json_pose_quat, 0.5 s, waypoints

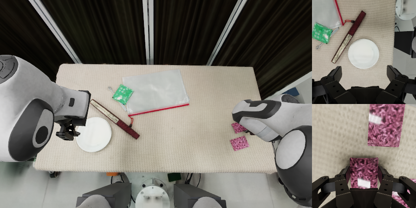R 409 -480 16, 0 -1 -100, -95 -30 0, 51. L 337 249 317, 3 1 -100, -100 2 -3, 85. Camera 187 -7 874, 36 -1 -93, 2 -100 1
{"right": {"position": [0.409, -0.480, 0.016], "rotation": [0.003, 0.807, -0.591, 0.005], "gripper": 0.051}, "left": {"position": [0.337, 0.249, 0.317], "rotation": [0.014, -0.698, 0.716, -0.007], "gripper": 0.085}}

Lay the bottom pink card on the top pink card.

{"right": {"position": [0.393, -0.476, 0.045], "rotation": [0.002, 0.807, -0.590, -0.002]}}
